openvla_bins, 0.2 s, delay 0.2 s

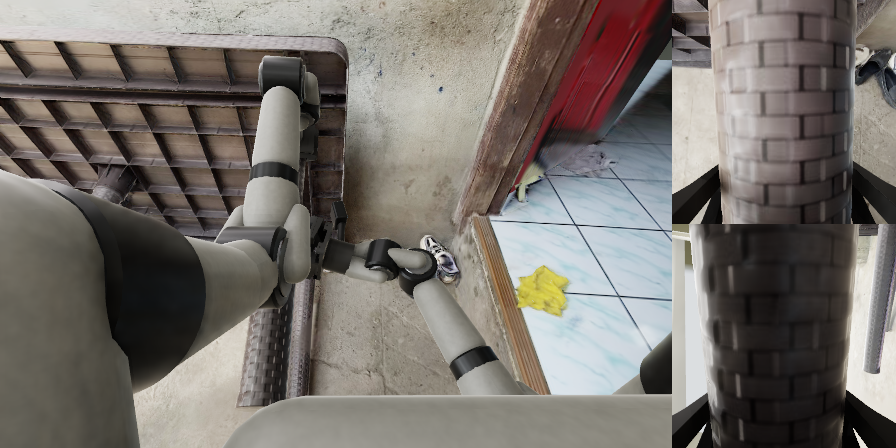R -103 28 592, -96 -26 7, -10 58 81, 63. L -100 -148 717, -9 25 96, 100 5 8, 71. Base. Camera 1139, 0 -70 -71

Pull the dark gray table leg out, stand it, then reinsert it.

129 133 126 127 131 127 65 128 132 124 127 129 126 85 128 128 128
